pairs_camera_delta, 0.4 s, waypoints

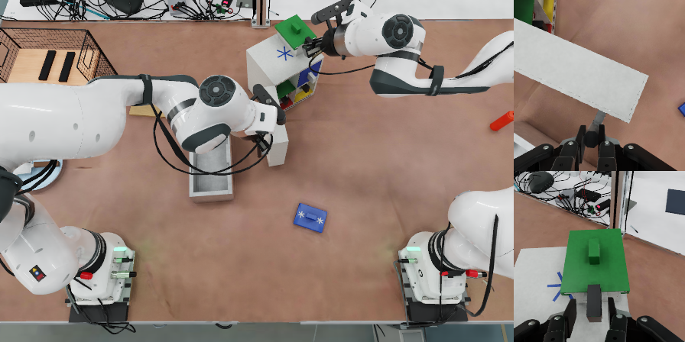R 168 -393 959, -38 -29 88, 84 -51 19, 39. L 6 -96 927, 25 17 95, 57 77 -29, 18. Camera 1044, 0 -34 -94

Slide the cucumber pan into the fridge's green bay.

R: position x=+2 y=-2 z=+0 rotation rx=+0.3 ry=+0.2 rz=+0.1 grip=+1 | L: position x=-1 y=-2 z=+0 rotation rx=+0.2 ry=+0.0 rz=-0.1 grip=-18
